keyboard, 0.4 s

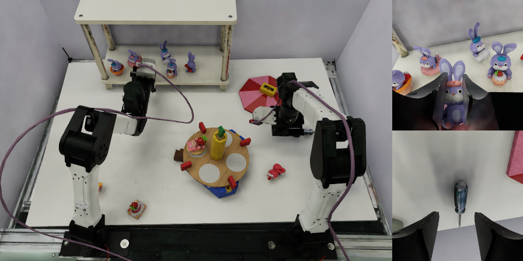R 333 877 555, 13 98 16, 3 -16 99, 50. L -183 792 750, 8 -10 99, 98 19 -6, 22. Camera 942, -1 85 53, 100 1 0

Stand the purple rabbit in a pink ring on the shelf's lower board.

L> r1 w9 i1 x10
